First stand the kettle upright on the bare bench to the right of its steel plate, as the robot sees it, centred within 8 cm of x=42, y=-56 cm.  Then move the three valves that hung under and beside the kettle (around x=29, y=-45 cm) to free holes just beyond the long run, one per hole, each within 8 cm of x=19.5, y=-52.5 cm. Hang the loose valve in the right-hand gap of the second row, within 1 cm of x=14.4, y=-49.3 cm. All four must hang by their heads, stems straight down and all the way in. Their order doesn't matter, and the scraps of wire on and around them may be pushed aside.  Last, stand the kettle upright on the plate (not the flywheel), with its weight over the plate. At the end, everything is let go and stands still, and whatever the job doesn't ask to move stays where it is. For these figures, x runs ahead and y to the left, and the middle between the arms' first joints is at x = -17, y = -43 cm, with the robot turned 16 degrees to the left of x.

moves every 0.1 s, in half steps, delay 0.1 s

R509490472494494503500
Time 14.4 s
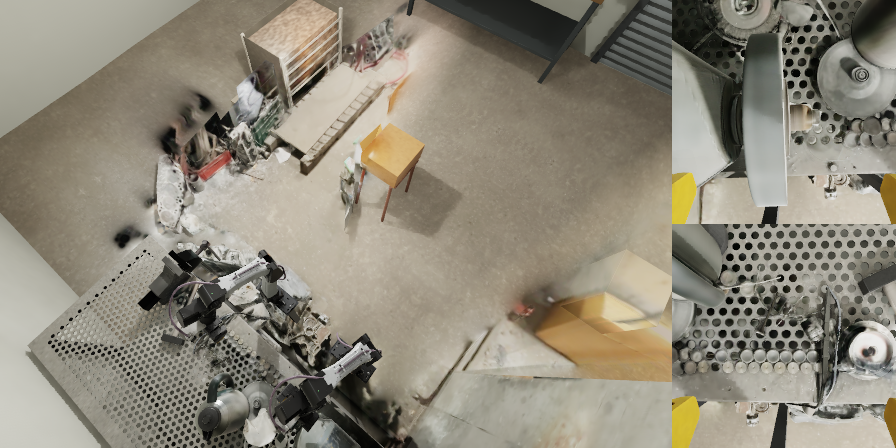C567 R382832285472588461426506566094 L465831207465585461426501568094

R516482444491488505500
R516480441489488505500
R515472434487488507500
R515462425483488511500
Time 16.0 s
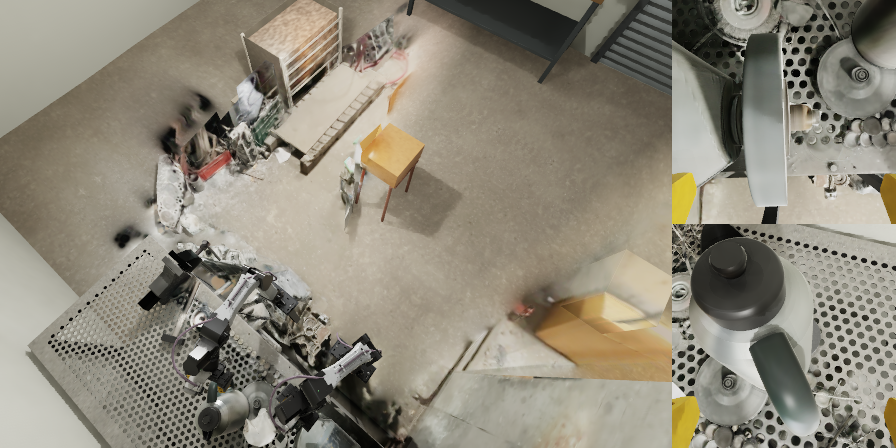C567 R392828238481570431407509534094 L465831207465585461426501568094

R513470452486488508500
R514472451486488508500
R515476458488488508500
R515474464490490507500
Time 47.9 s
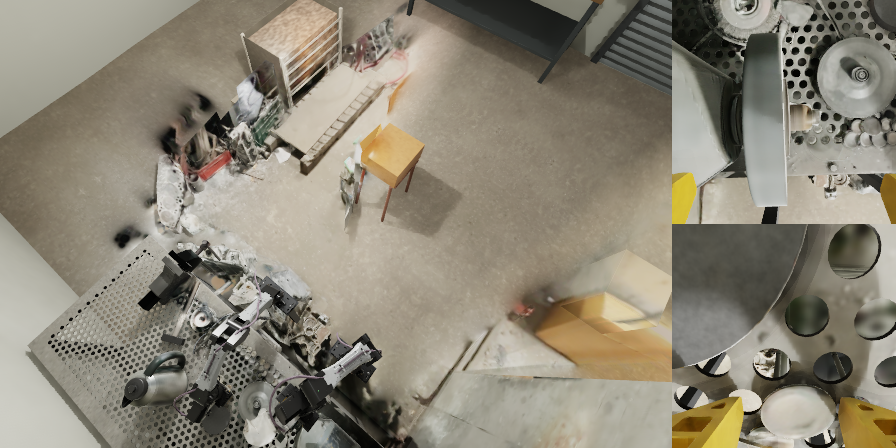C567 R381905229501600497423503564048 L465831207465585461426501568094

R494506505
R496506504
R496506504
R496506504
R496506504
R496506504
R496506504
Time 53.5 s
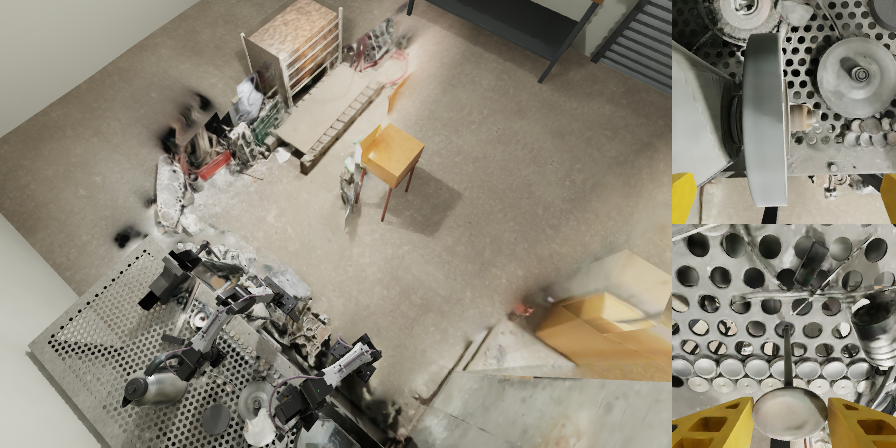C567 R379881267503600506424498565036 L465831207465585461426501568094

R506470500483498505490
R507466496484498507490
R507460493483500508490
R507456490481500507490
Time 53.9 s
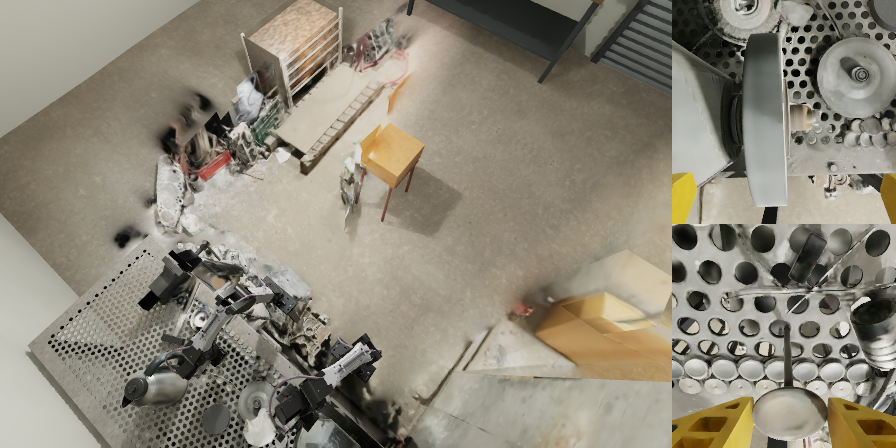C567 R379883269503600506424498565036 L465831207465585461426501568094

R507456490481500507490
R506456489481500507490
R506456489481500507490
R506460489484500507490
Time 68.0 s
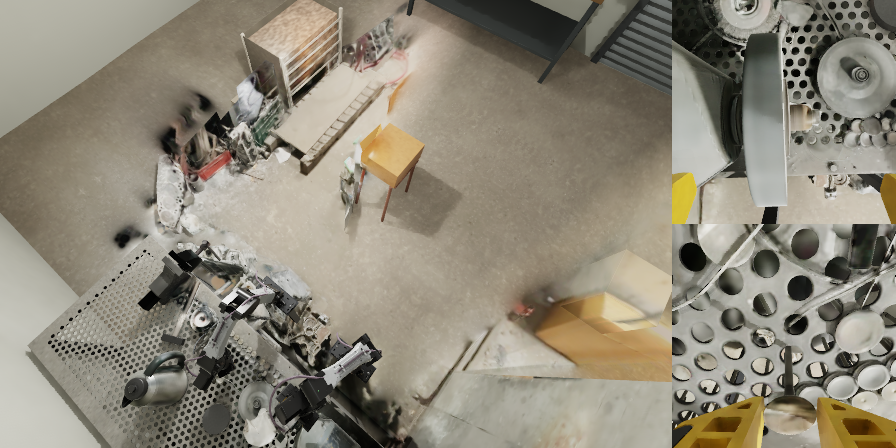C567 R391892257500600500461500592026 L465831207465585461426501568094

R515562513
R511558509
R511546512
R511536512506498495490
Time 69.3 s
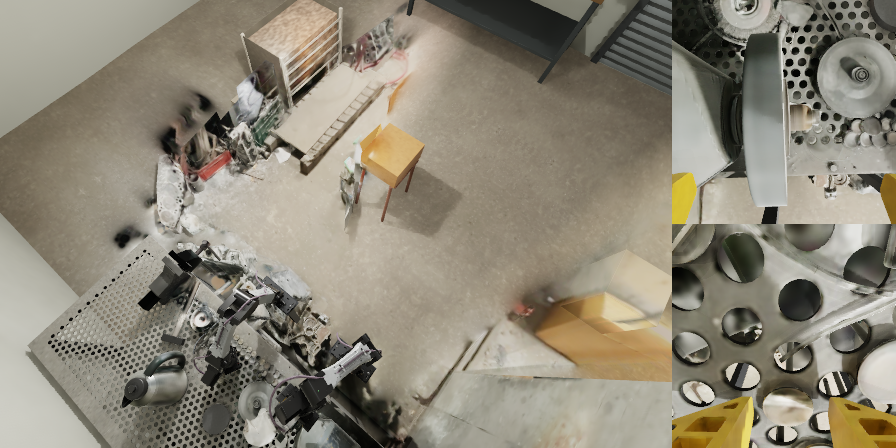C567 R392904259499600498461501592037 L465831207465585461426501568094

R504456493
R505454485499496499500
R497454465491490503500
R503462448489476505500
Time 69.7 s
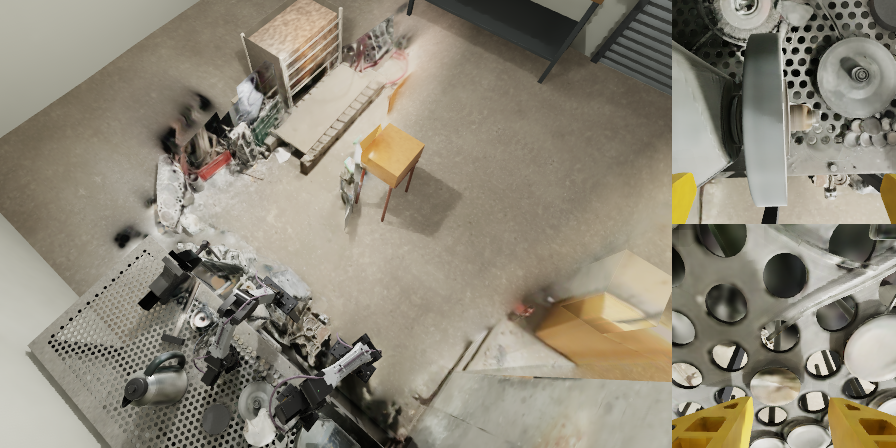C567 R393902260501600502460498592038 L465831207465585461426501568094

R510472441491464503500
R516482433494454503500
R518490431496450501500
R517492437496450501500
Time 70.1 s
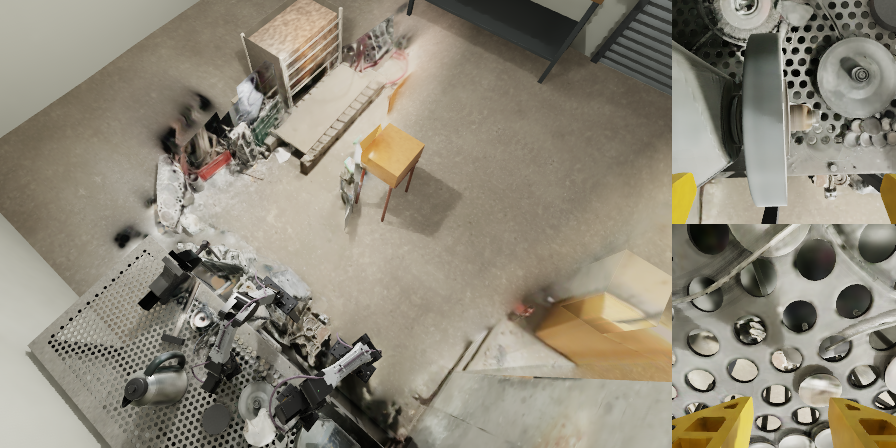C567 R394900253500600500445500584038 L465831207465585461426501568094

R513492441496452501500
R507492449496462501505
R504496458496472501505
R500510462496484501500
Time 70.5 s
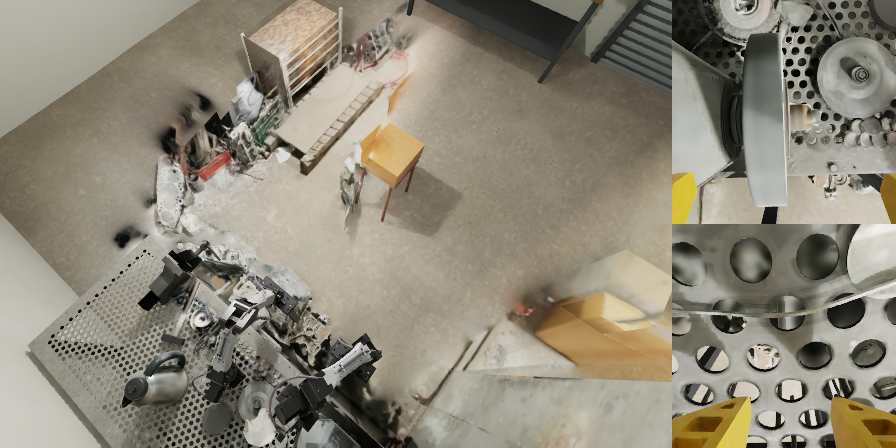C567 R395902247500600500428500570041 L465831207465585461426501568094

R497520462496490501500
R497514467496494501500
R498498472494496503500
R487494466
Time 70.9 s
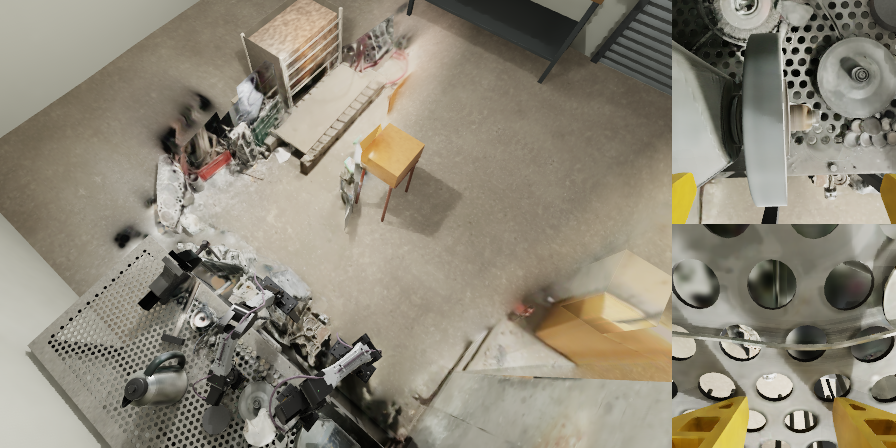C567 R395905245500600501425500566042 L465831207465585461426501568094

R474494455
R466494447
R463494449
R463494449
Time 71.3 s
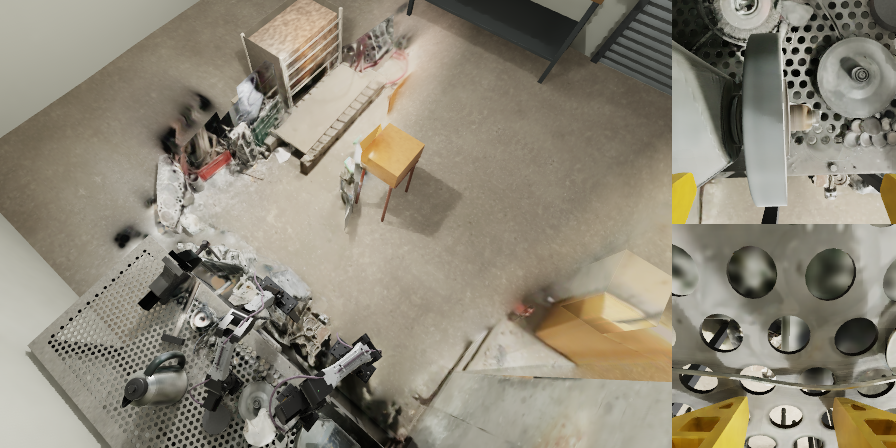C567 R392905239500600500424500565042 L465831207465585461426501568094

R459494451
R458494452
R456494453496504501500
R462490459
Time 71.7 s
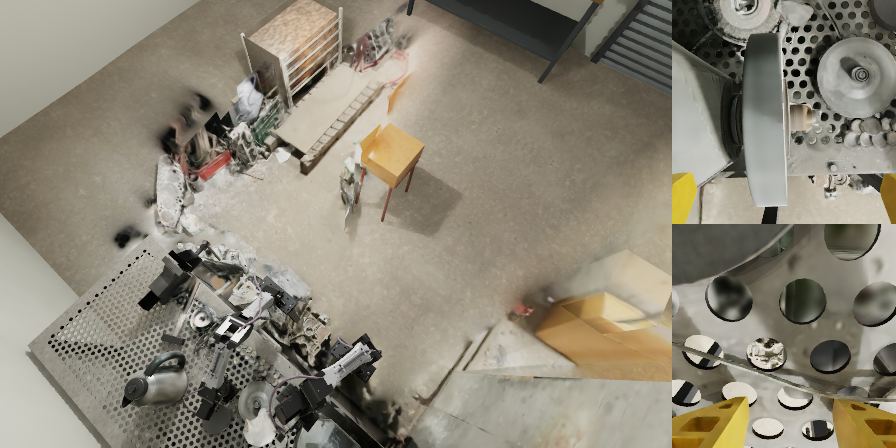C567 R388905232501600500424501565042 L465831207465585461426501568094

R464486465
R475470482
R480456497
R483456499496514501500
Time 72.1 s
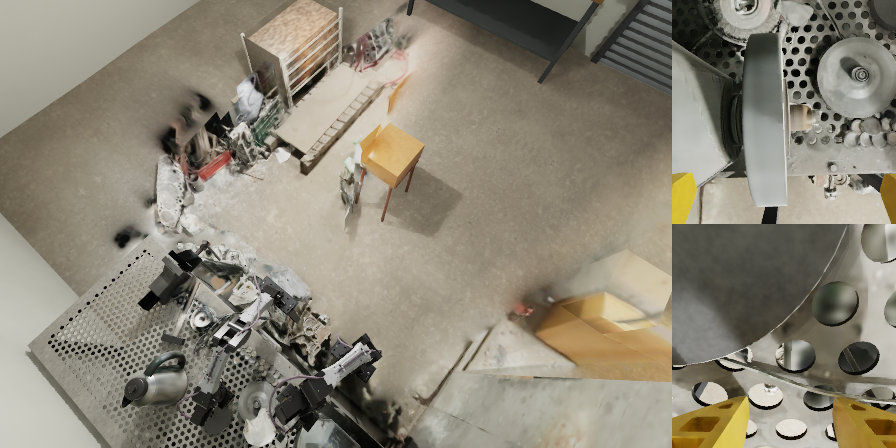C567 R384905229501600500424501565042 L465831207465585461426501568094

R482458495493524504500
R480460497491538505500
R480460502491548505500
R479460509491556505500
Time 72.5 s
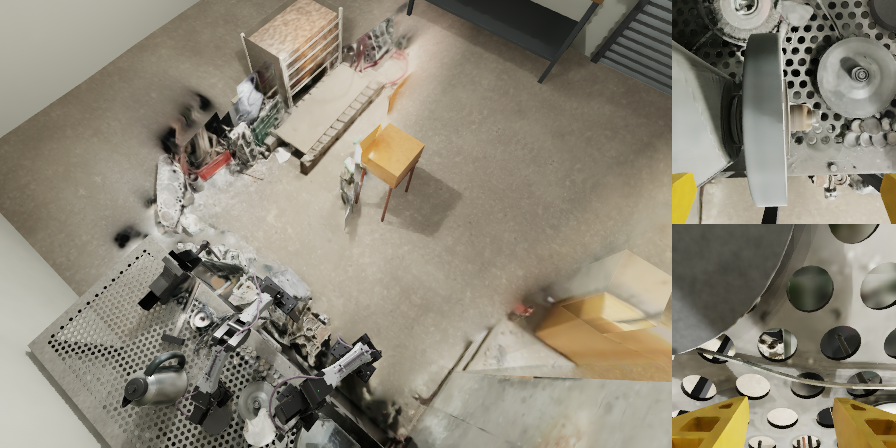C567 R384904230502600502430500572042 L465831207465585461426501568094

R480460516493560504500
R480458516491560505500
R478456515491560505500
R480456516491562505500
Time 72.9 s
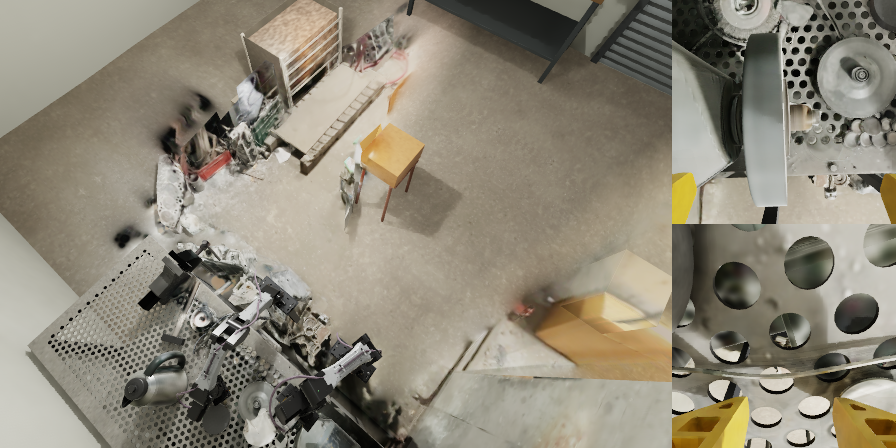C567 R383904233502600503451499587042 L465831207465585461426501568094

R478458518491562505500
R483460511491546505500
R483460508491542505500
R484462507491542505500
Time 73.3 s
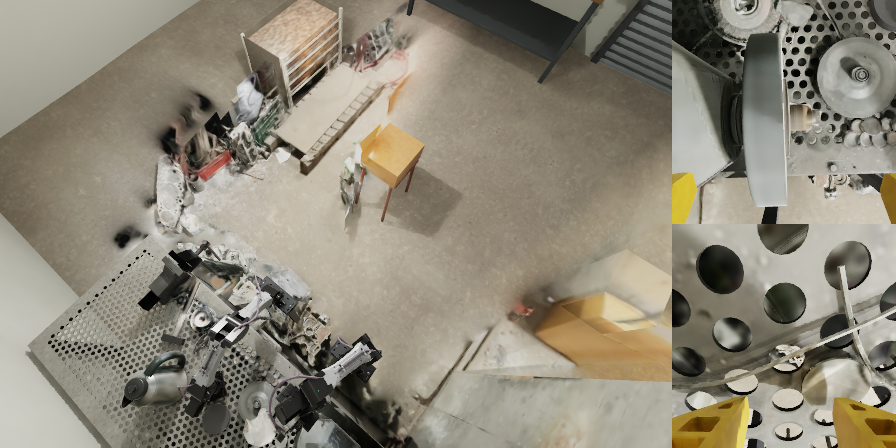C567 R382903235502600503474498596042 L465831207465585461426501568094

R484462507491540505500
R484462509491542505500
R483460511491544505500
R484460509491542505500
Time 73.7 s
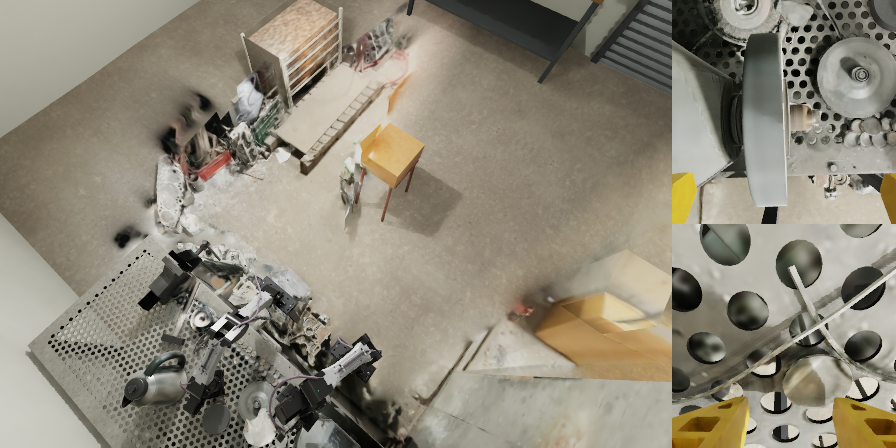C567 R381903237502600503490497600042 L465831207465585461426501568094

R484462504490532507500
R487464498491520505500
R490464498491512505500
R492464497491510505500
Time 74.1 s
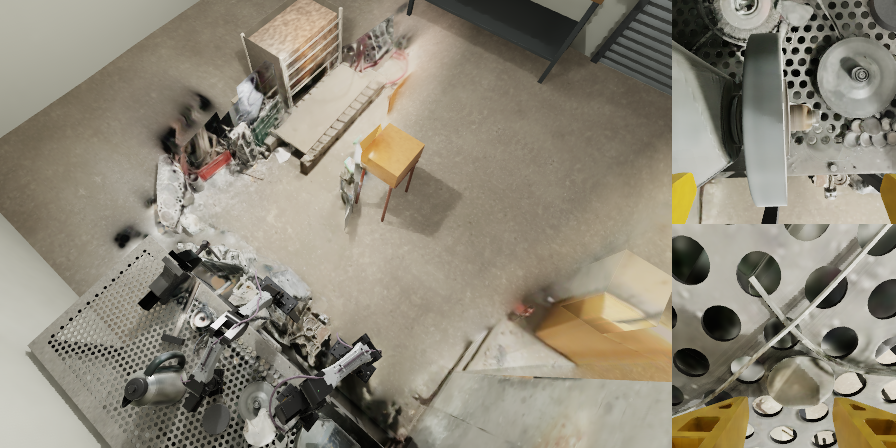C567 R380903237501600502503498600042 L465831207465585461426501568094

R492464497493508504500
R490462495491508505500
R490468495493506504500
R493478498496504504500
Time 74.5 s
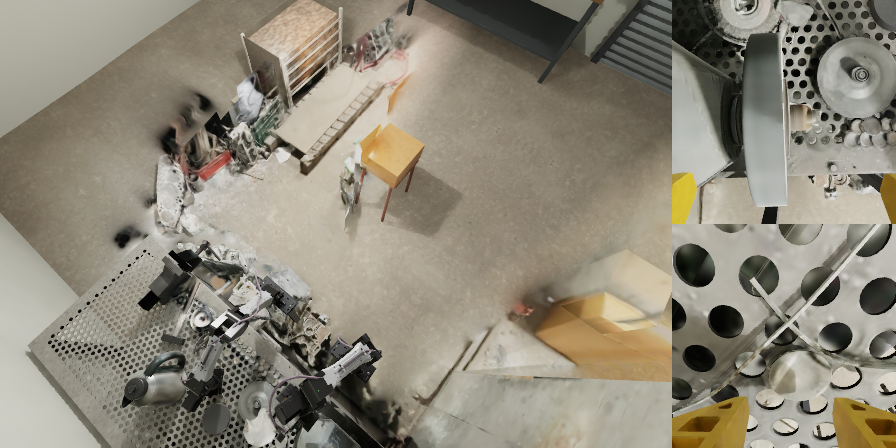C567 R380900237500600500506500600042 L465831207465585461426501568094

R497492500
hold
R498502504500514500500
R495502510500528500500
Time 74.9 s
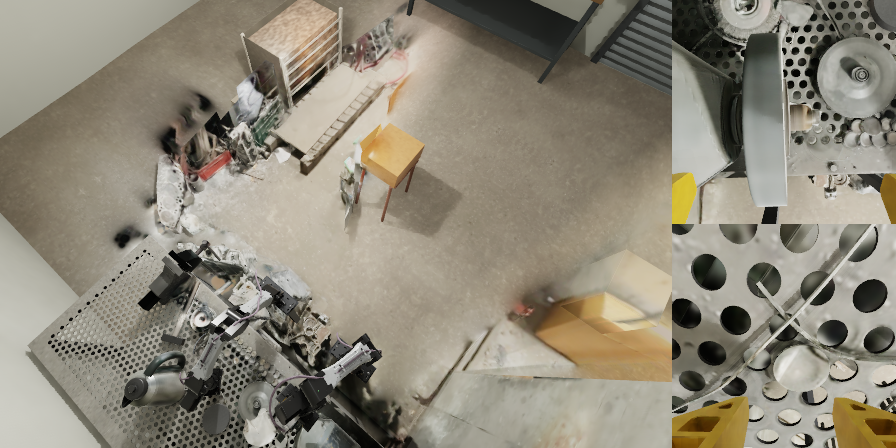C567 R379898237499600499508502600042 L465831207465585461426501568094

R494508511500528500505
R494512514500524500505
R497520508500514500500
R498524507501508499500
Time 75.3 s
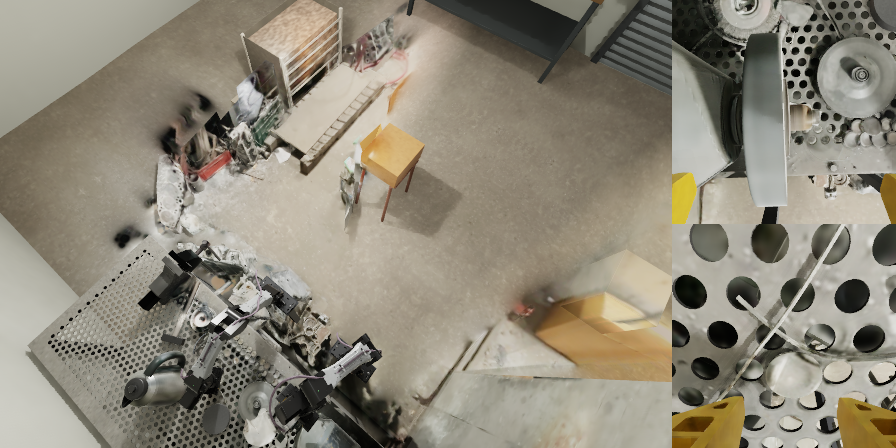C567 R378899238499600498520502598046 L465831207465585461426501568094

R500524503
R501528504
R503532506
R504534507
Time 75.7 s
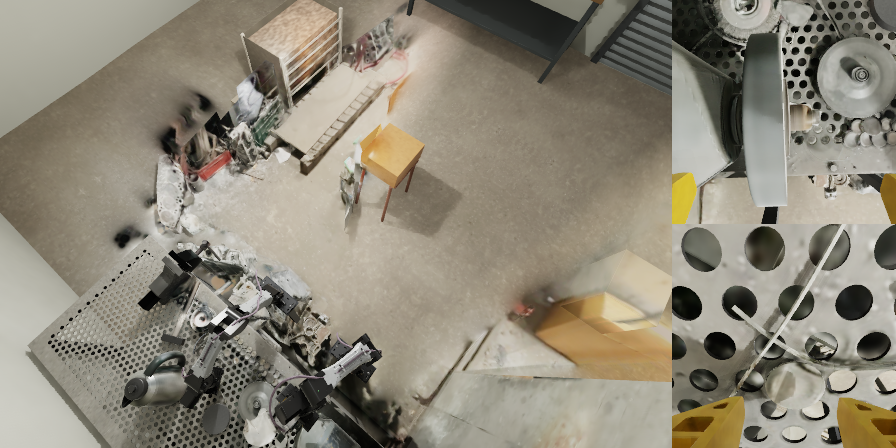C567 R378901237498600497522503597046 L465831207465585461426501568094

R504536507
R504532507
R504528507506500497500
R504526507
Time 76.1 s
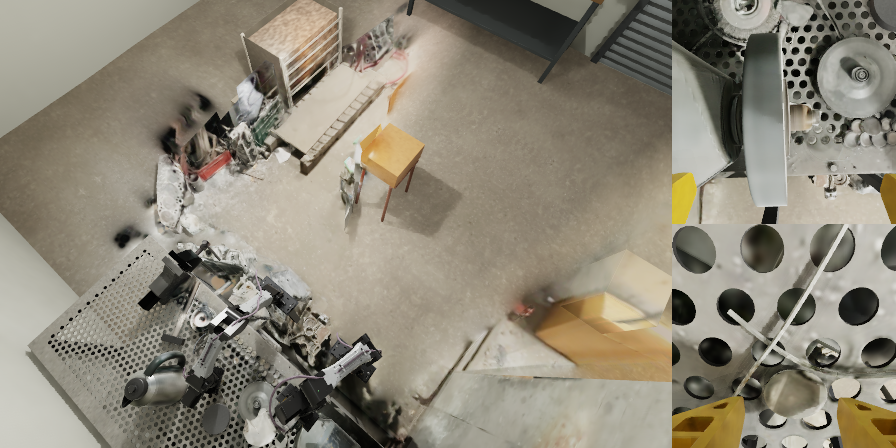C567 R378902237498600497522504597046 L465831207465585461426501568094

R504526507
R504526507
R504526507
R504524507
R503522506
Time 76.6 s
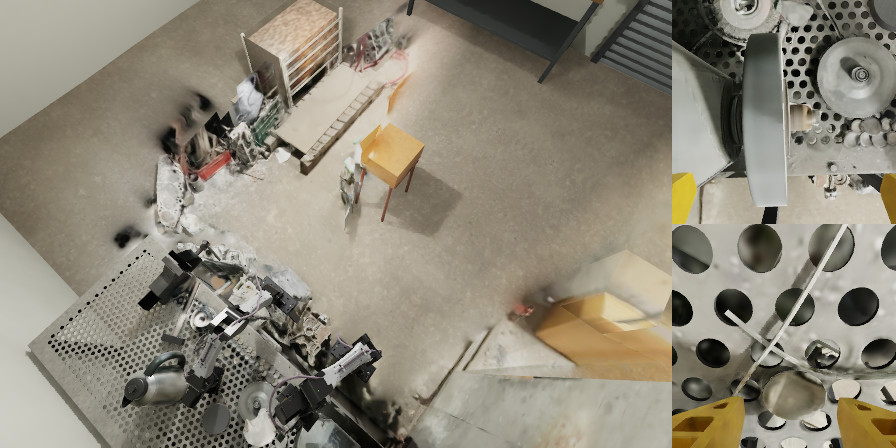C567 R378903238498600497523503597046 L465831207465585461426501568094

R503518506
R500510503
hold
hold
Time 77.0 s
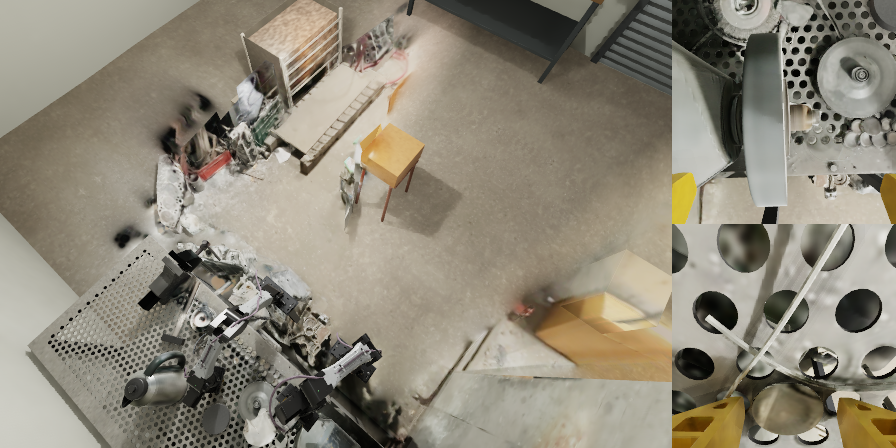C567 R378905238499600499523501597047 L465831207465585461426501568094

hold
hold
R499500499500500500460
R499500499500500500460
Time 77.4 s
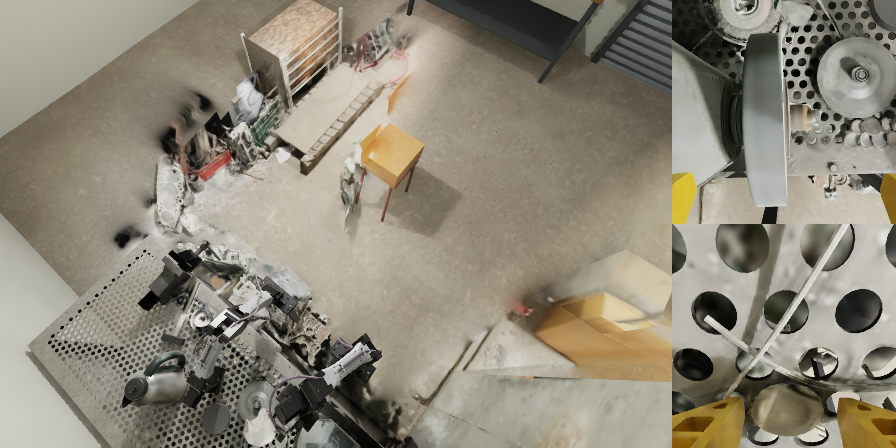C567 R378905238499600499523501597040 L465831207465585461426501568094

R500498503500500500467
R500498503500500500467
R500498503500500500467
R497472500
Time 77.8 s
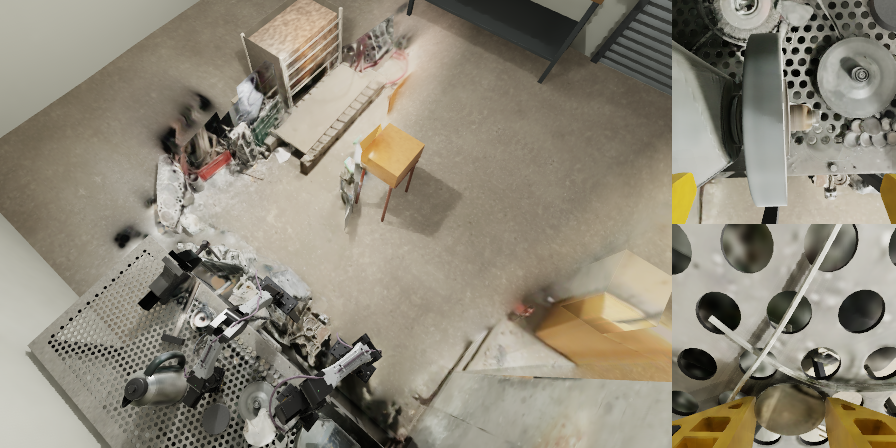C567 R378905238499600499523501597034 L465831207465585461426501568094

R495446494
R492414491497500503490
R488394484493500507490
R486376483488500508490
R488356484487500510490
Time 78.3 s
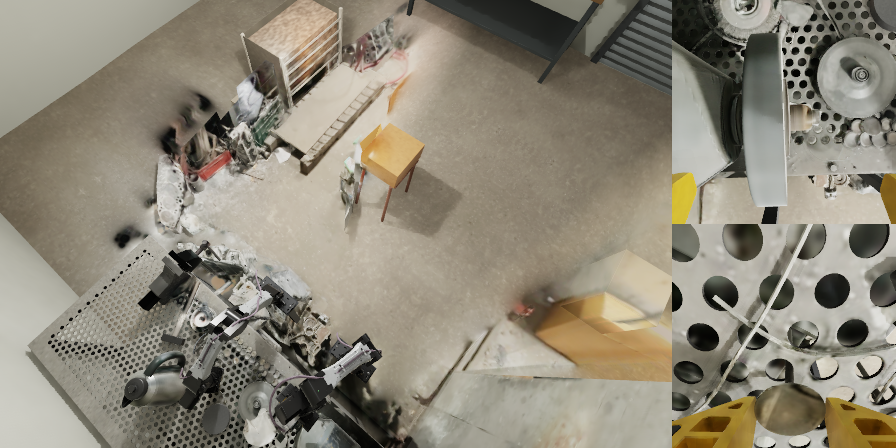C567 R379898239502600503523497597034 L465831207465585461426501568094

R490360487486500511490
R490368490486500511490
R499384493486498511490
R504394496487498510490
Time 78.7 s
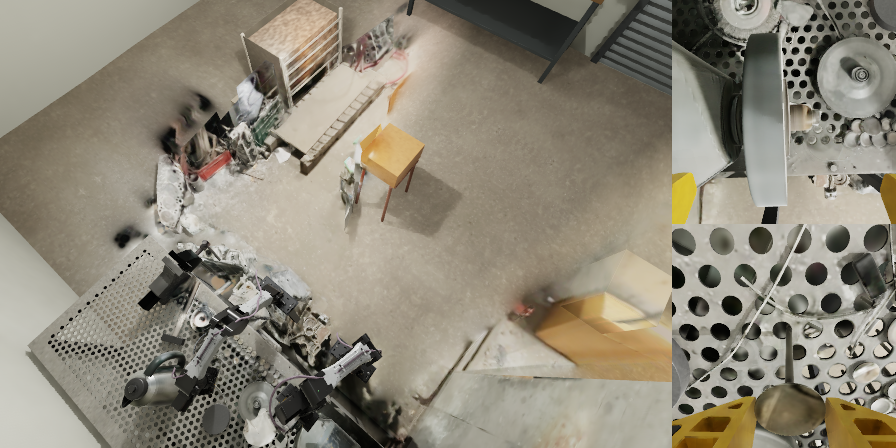C567 R379883239502600502523497597034 L465831207465585461426501568094

R531414507488498508490
R553428516488498508490
R570446522491498508490
R574462518493498507490
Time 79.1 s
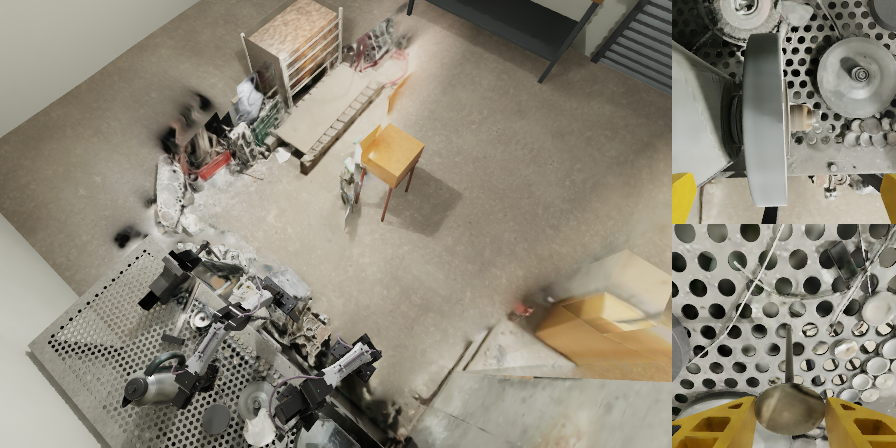C567 R383876242501600502522498597034 L465831207465585461426501568094

R566474515494500505490
R551476513494502505490
R535472508493502504490
R525476504491502505490
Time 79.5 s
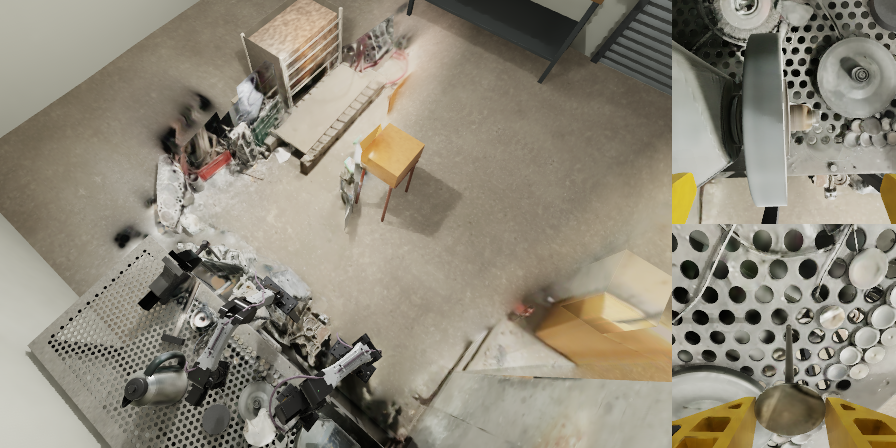C567 R392876245501600503522497598034 L465831207465585461426501568094

R520482501491502505490
R521486499493500504490
R521486499493500504490
R520484498491498505490
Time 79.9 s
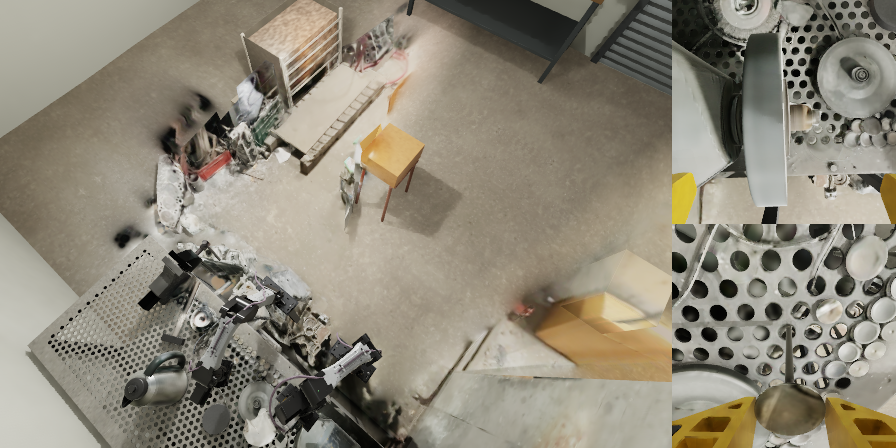C567 R394878245501600503523497597034 L465831207465585461426501568094

R520482498491498505490
R517480498491498505490
R514476498493500504490
R511472498493500504490
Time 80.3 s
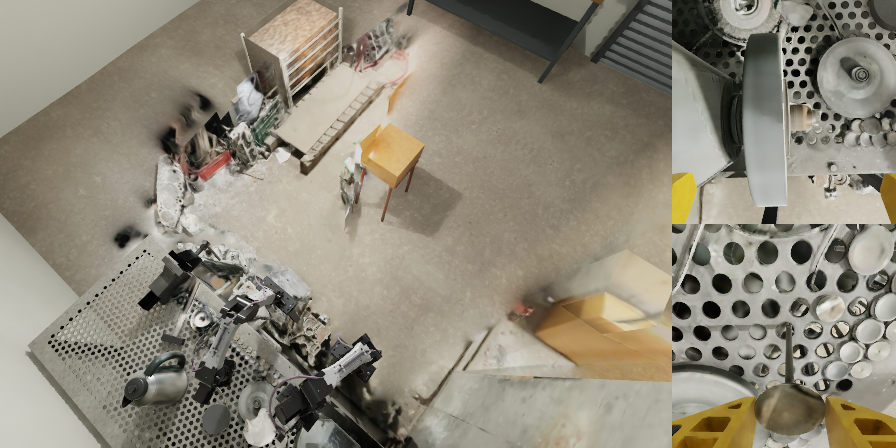C567 R396880246501600503523497597034 L465831207465585461426501568094

R510470496491498505490
R510470496491498505490
R510470496493498504490
R510470496493498504490
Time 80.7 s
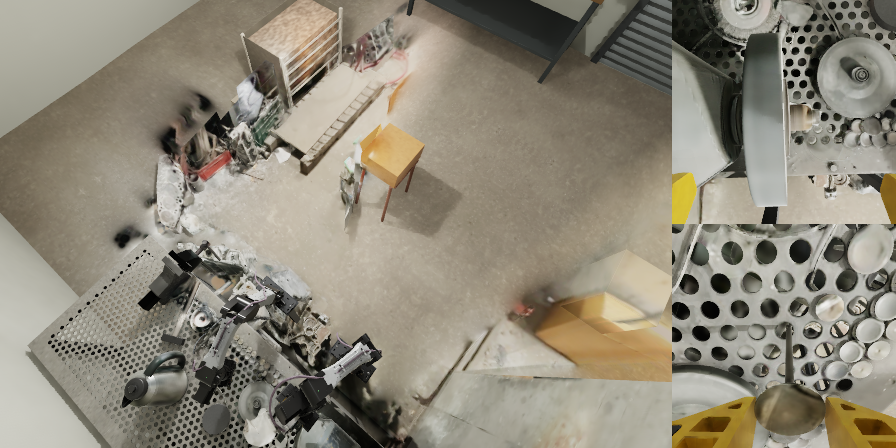C567 R396880246501600502523498597034 L465831207465585461426501568094

R507474496493498504490
R503482497
R501492499
hold
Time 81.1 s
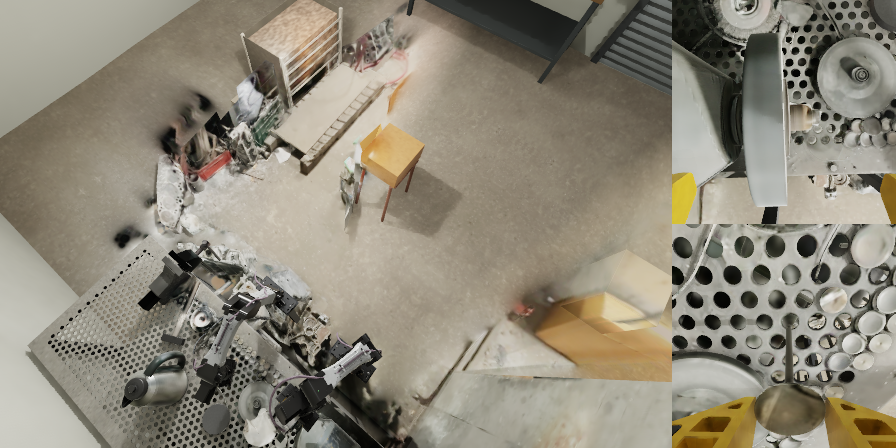C567 R397877245499600499522501598034 L465831207465585461426501568094

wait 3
R500510497503500500490
R500518494
R500530497507500496490
R500540500511500495490
R500552500514500495490
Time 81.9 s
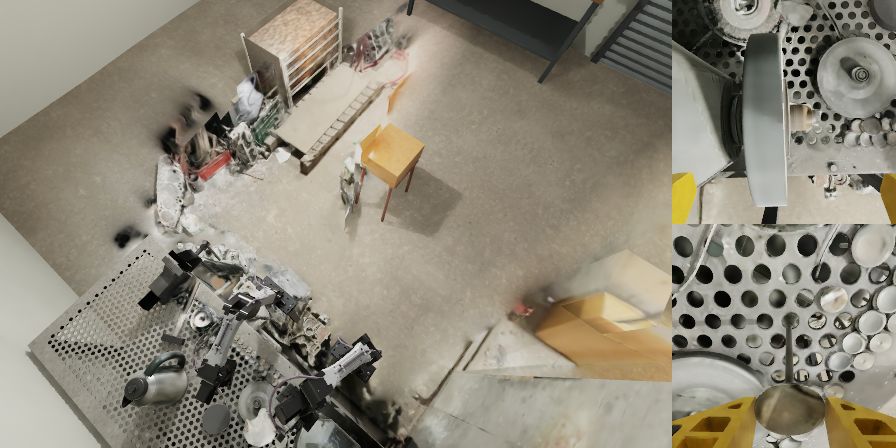C567 R398877245499600499522501598034 L465831207465585461426501568094

R500556500516500493490
R500564503509500495490
R501572504503500497490
R502590511497500500490
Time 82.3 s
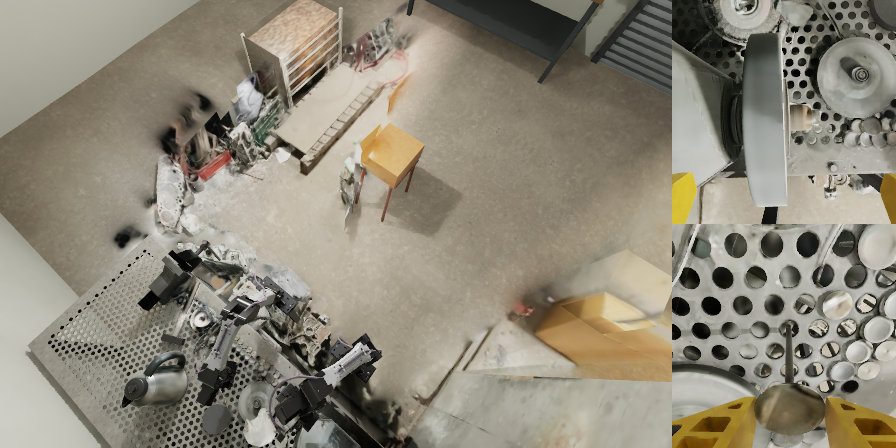C567 R397884244500600502522498598034 L465831207465585461426501568094

R502598520496502501490
R502576523496502501490
R499556517
R496548507
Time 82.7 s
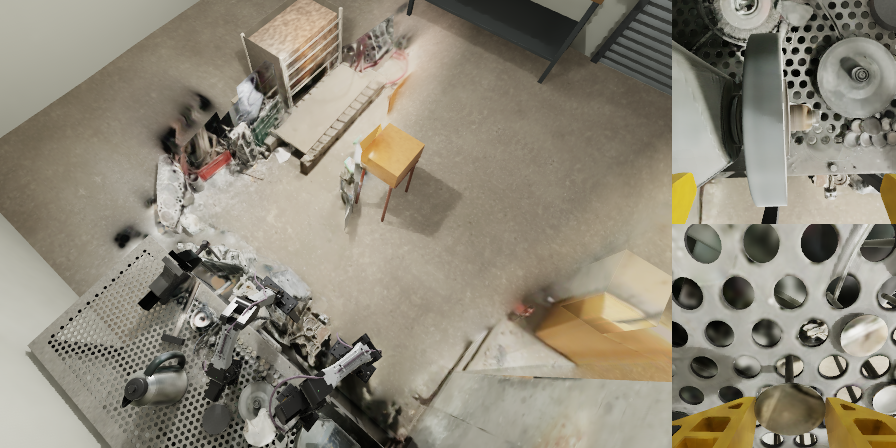C567 R398899246499600499522501598034 L465831207465585461426501568094

R494534503
R495524510
R497520511504502496490
R497520511504502496490
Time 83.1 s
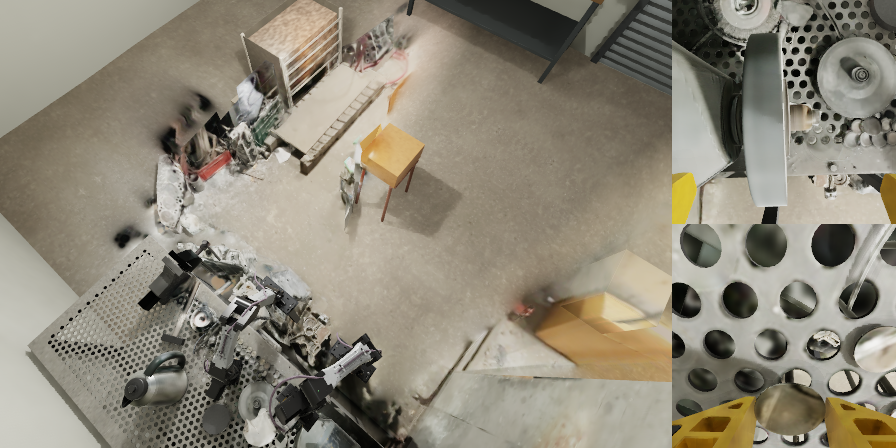C567 R398901245498600496522504597034 L465831207465585461426501568094

R498520513504500496514
R500520511504500496513
R500520508504500496511
R498516507
R500514506
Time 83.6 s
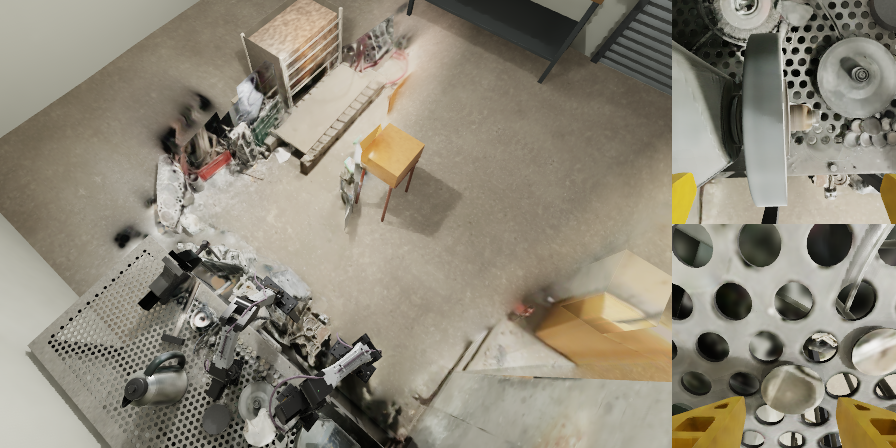C567 R398903245498600497522503597045 L465831207465585461426501568094

R501508504
R501472501
R501440501
R492408494
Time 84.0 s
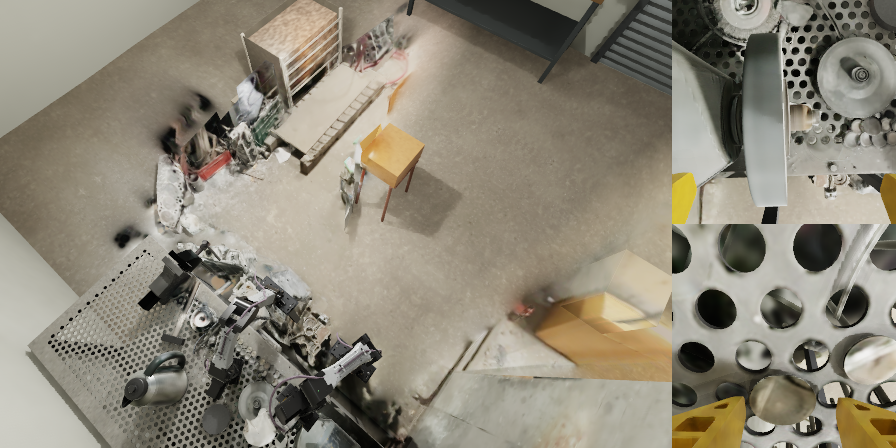C567 R398903248500600501522499597045 L465831207465585461426501568094

R477380472487500504500
R471384467481496509500
R474402470480494514500
R471408478480484522508
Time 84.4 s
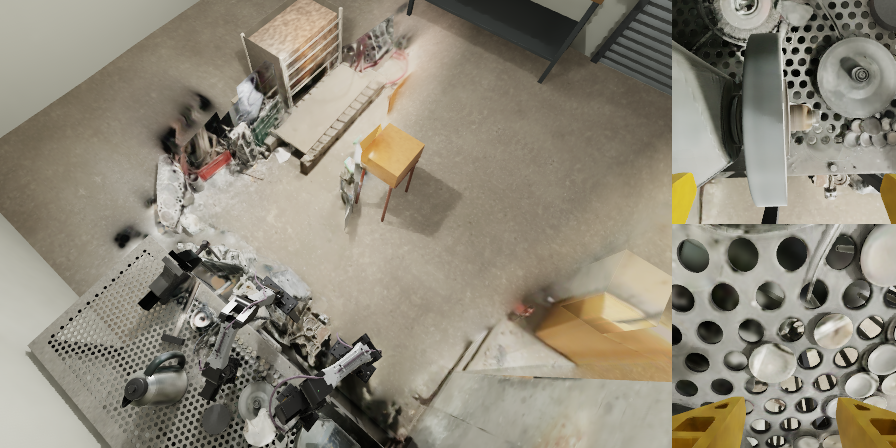C567 R396892248501600503522497598045 L465831207465585461426501568094

R464402482481474529508
R447378484479468539510
R435362484477464543506
R428354488480464546509
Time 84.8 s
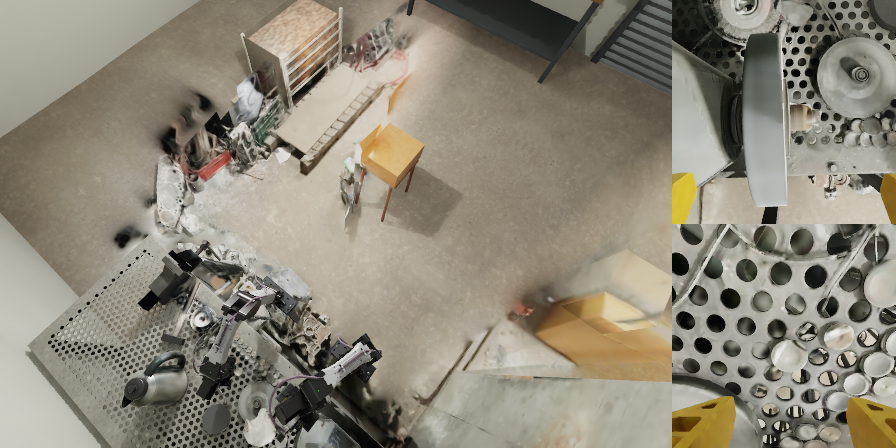C567 R393883246491599495510506599057 L465831207465585461426501568094

R425354491480464546506
R428356494483462546509
R431356497483462546506
R434354497483462546509
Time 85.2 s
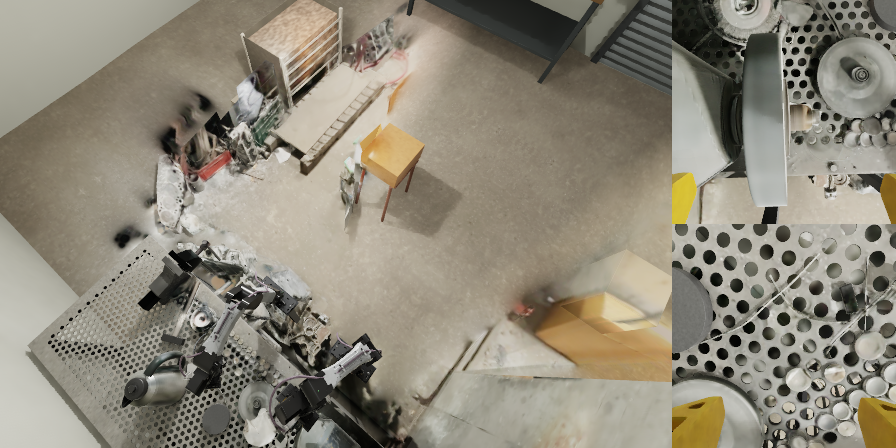C567 R383867246475596484491514599069 L465831207465585461426501568094

R434350497483462546507
R435354495482462548509
R438360495482460548506
R445374500484460548509
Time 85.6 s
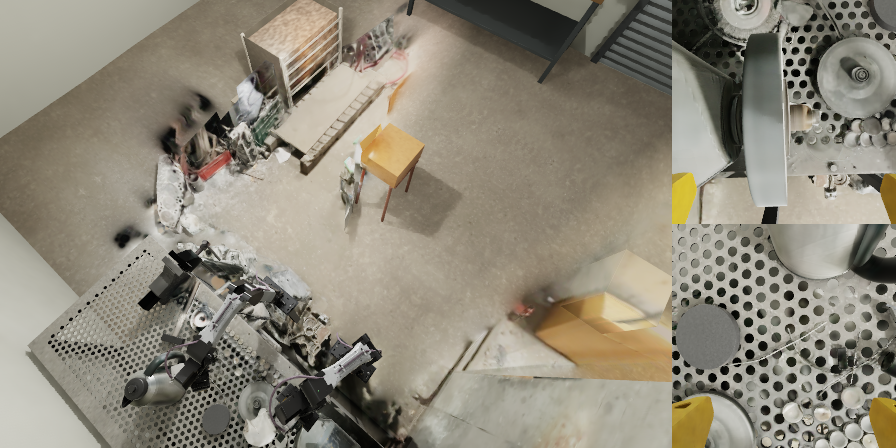C567 R372852245462588471470518594081 L465831207465585461426501568094

R449384501484460548507
R458396502486462543509
R467410503486462538506
R462424503491466531500
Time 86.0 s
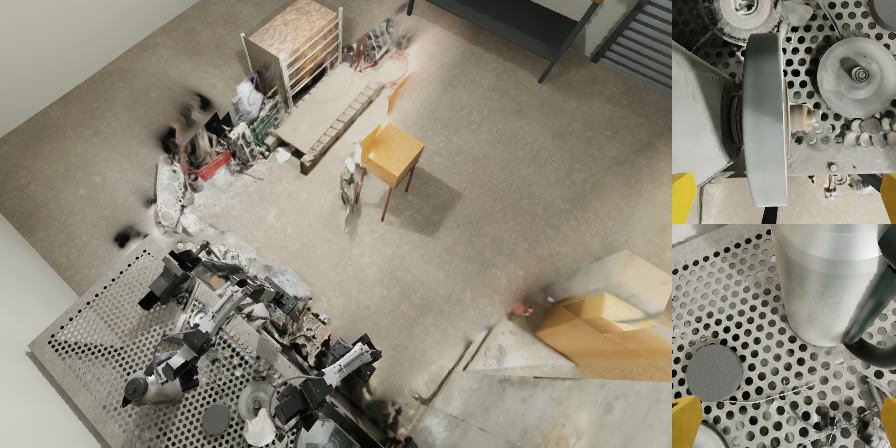C567 R361840245450575457451516586092 L465831207465585461426501568094

R453432503492470524500
R441438498492474521500
R430434487488474522500
R434444482489474521500
